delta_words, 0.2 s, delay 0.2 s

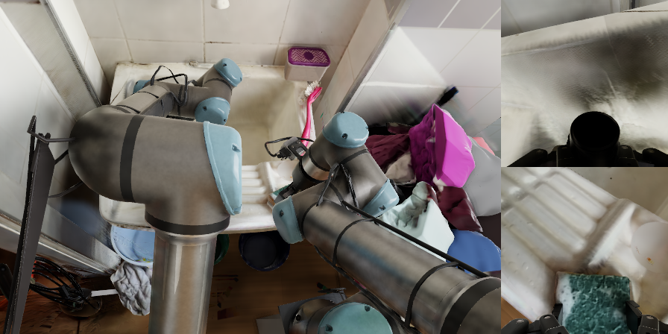R 188 846 286, -15 98 -12, 76 19 62, 67. L -179 938 510, -65 74 -19, -4 22 97, 37. Camera 862, 9 91 40, 99 -10 0

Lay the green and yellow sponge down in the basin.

R right 1 tipaway 0 close 40 L right 2 down 38 away 2 tipaway 2 tipleft 2 open 40
